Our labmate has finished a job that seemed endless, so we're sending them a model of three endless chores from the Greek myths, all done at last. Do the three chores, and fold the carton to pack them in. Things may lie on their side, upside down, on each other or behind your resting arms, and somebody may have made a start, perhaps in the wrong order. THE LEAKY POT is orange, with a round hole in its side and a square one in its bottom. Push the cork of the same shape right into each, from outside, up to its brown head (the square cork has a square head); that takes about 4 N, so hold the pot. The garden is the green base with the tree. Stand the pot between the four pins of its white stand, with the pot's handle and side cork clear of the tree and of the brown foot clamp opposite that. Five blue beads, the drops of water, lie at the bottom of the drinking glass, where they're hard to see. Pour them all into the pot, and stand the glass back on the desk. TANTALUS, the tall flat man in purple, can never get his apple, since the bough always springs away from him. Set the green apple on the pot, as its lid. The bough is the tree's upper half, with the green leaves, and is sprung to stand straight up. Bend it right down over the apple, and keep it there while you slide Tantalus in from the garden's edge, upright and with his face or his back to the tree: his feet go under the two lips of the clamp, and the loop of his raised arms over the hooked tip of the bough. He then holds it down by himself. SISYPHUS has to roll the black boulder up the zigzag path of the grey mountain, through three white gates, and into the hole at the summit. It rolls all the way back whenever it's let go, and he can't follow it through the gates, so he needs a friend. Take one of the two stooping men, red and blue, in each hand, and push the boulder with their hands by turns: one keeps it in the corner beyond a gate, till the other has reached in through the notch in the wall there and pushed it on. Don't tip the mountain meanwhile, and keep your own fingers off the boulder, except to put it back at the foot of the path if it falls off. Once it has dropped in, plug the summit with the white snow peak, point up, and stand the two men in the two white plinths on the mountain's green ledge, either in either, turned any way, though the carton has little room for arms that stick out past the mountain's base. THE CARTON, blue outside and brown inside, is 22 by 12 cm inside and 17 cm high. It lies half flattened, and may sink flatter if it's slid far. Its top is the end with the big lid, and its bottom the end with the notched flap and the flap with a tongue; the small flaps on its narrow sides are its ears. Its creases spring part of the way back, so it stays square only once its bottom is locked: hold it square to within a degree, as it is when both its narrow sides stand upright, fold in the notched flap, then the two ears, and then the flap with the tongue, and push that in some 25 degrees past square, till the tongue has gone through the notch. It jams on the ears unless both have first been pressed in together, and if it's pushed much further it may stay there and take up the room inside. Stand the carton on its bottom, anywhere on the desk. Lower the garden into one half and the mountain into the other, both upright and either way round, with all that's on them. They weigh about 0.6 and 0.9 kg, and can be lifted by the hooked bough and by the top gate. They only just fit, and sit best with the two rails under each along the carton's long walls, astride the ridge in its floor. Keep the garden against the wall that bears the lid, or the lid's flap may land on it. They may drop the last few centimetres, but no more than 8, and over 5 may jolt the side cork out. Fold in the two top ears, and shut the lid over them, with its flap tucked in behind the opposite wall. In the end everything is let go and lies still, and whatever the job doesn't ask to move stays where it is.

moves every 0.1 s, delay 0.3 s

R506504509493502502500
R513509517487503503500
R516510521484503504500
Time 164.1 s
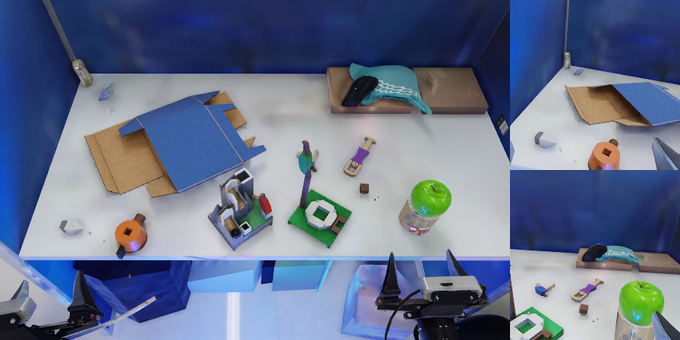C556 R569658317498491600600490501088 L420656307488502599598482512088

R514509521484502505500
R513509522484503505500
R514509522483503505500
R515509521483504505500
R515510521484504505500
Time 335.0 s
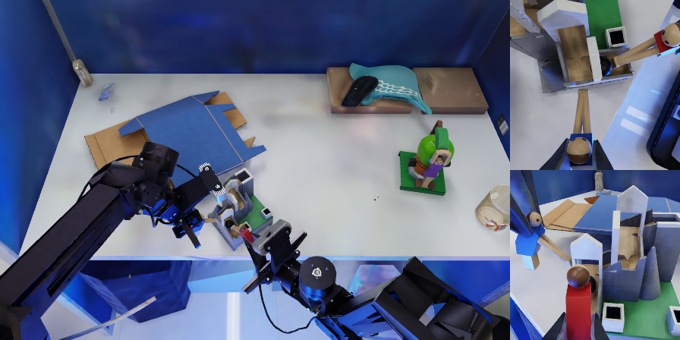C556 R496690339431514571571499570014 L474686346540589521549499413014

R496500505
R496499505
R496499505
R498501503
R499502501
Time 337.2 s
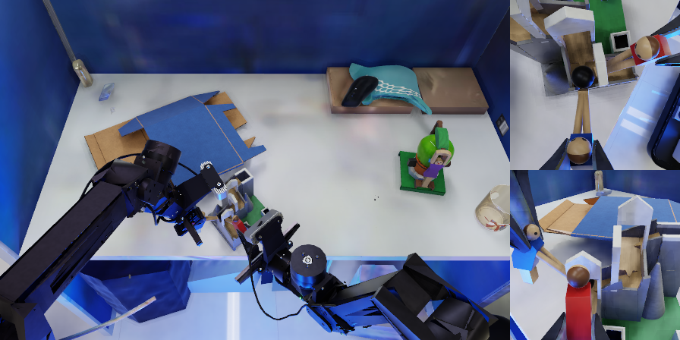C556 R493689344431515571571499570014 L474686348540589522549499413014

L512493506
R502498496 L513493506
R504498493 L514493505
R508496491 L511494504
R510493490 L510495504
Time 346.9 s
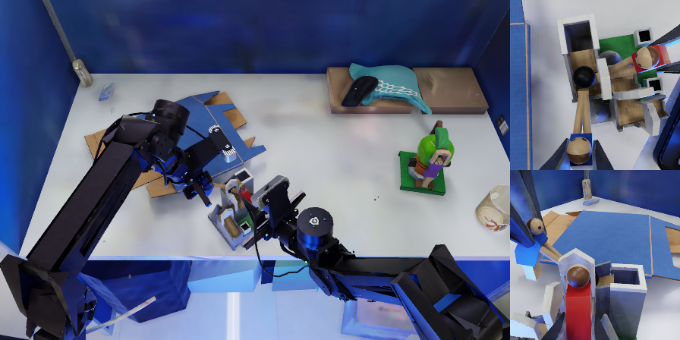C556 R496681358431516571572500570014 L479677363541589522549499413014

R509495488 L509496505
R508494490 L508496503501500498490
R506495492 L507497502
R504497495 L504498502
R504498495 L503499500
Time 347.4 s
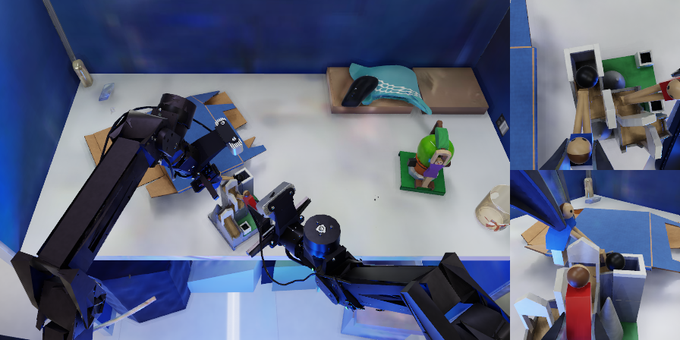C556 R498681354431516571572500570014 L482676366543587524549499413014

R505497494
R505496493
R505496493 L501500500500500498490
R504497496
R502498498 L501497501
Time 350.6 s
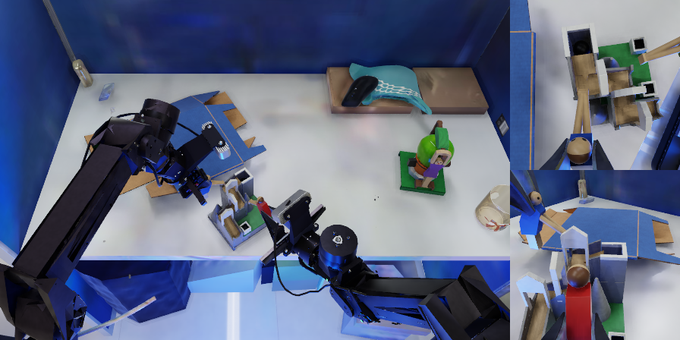C556 R505680350433515573574499568014 L477674361546586524550498413014

R503508517500506501490 L494501470501497503490
R503507513499505501490 L497499478501497503490
R500506510500503501490 L505498484502496503490
R498506510 L510503482501495505490
R498508510 L513502479500494505490
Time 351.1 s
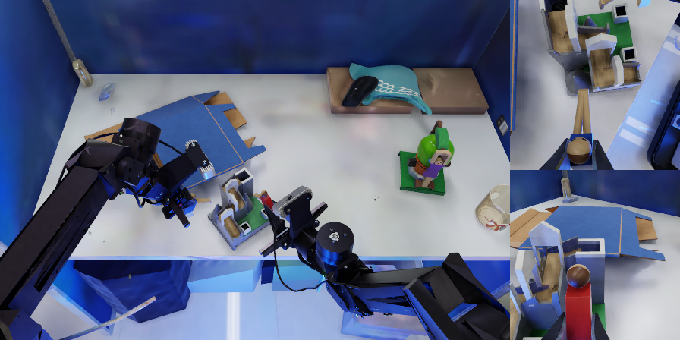C556 R507683355438515577578499562014 L471674351544586525551499414014

R499504507 L506501490501495503490
R500503504 L503502493501495503490
R500504503 L504502492501496503490
R500506503 L506502491501497503490
R500505503 L505502493500497503490
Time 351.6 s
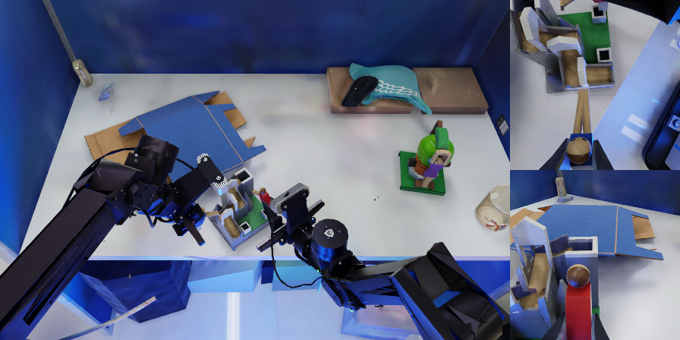C556 R506686359440514579579499561014 L476672342539587528555502417014

R500503503 L502503495500497503490
R500503503 L501503495500497503490
R500503502 L501502494501497503490
R500504502 L502502494501497503490
R500503502 L502502496501498502490
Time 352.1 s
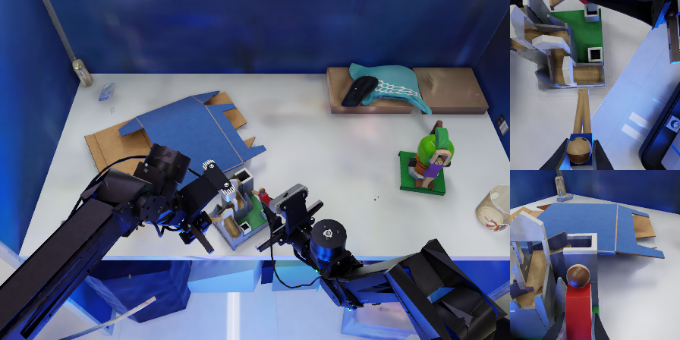C556 R506687359440514579579499561014 L478672338536588530558504419014

R500503502 L500502500
R500502502 L498502502
R500502501 L498502502
L498502502
R501501502 L498502502
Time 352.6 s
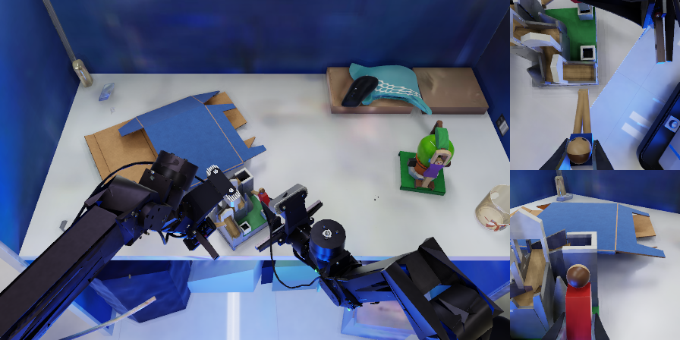C556 R506688360440514579579499561014 L480672336535589531560505420014

R501502502 L498502502
R500502501 L498502502
R500502501 L499502501
R501502501
R501502501
R501502501
R501502501
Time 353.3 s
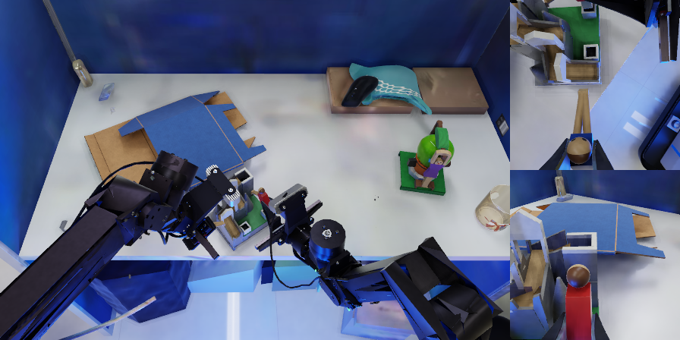C556 R506688360440514579579499561014 L479672336533589532560506420014

R501502501
R500502501
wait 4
R501502501499501499490
R501503501499502499490
R500506500
R500507500
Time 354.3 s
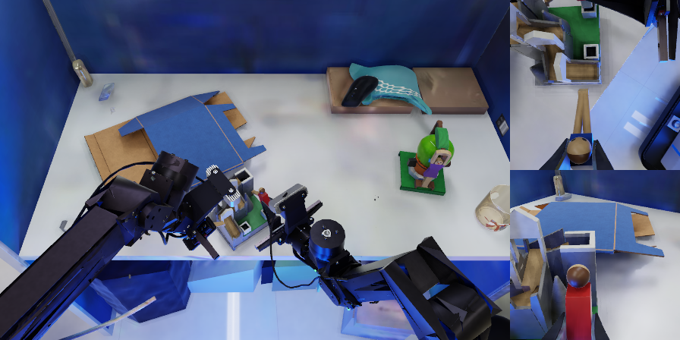C556 R506688360441514579580499560014 L479673336533589532560506420014

R499508499
R500507500
R501509500
R501511499
R500511498
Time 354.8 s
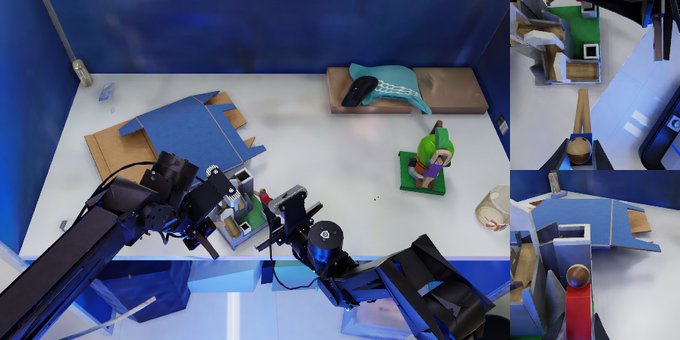C556 R506690361442514580581499559014 L479673336533589532560506420014

R500510498
R501510498497500498490
R501510499497500498490
R501510499497500498490
R501510498497500498490
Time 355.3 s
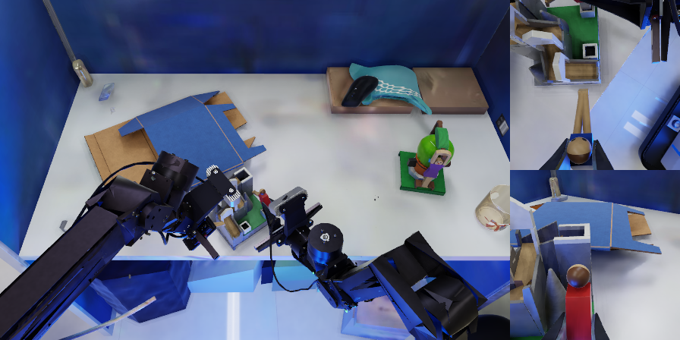C556 R506691361442512581581499558014 L479673336533589532560506420014

R501510498497500498490
R501510498497500498490
R501510498497500498490
R501510498497500498490
R501510498497500498490
R501508499497500498490
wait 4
R500500499500500500514
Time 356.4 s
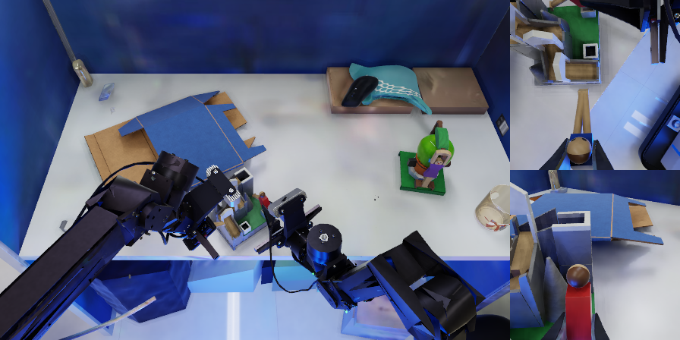C556 R506693360442515580581499559014 L479673336533589532560506420014

R500500500500500500508
R500499500501500500505
R499495501
R499495501
R499494501
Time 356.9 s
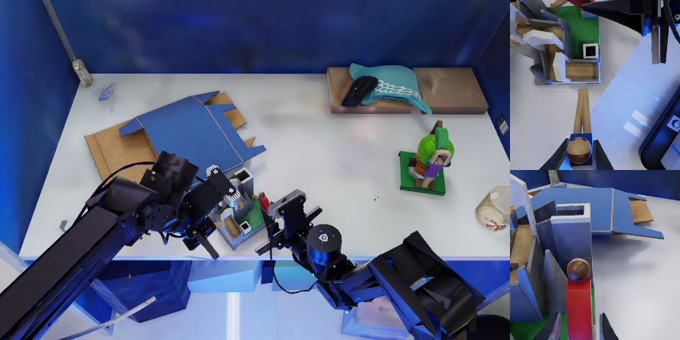C556 R507694360442517580581499559022 L479673336533589532560506420014

R499494502
R499494502
R499494502
R505493492
R512491482
R516488477502498501500 L511501505
R516486478502496501500 L522502509
R520487480501490500500 L528503512
R522488482500485499500 L527502513
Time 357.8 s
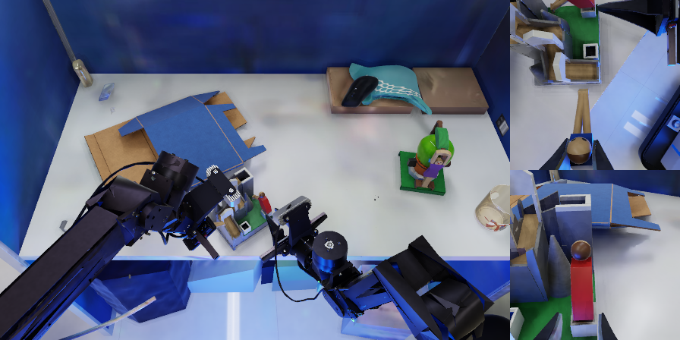C556 R510694355443518580581499558021 L480673337533589532560506420014

R523490482498481498500 L526504515
R521493481497479497500 L525505515
R520494481497479497500 L522507517
R517496482497481497500 L518507516
R511496486498485498500 L512505512
